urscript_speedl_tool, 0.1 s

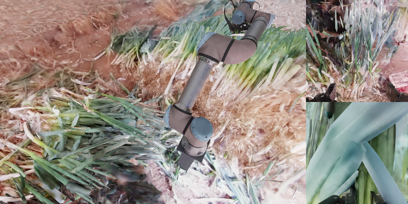R 640 676 1174, 18 95 27, 90 -5 -43, 24. L -553 507 -253, -44 85 27, -52 0 -85, 88. Camera 1361, 0 80 60, 100 0 0

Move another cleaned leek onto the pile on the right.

speedl(in_tool([0.007, -0.004, -0.005, 0.00, 0.00, 0.00]), a=5) # right
rq_move(131) # right
speedl(in_tool([0.000, 0.000, 0.000, 0.00, 0.00, 0.00]), a=5) # left
rq_move(0) # left
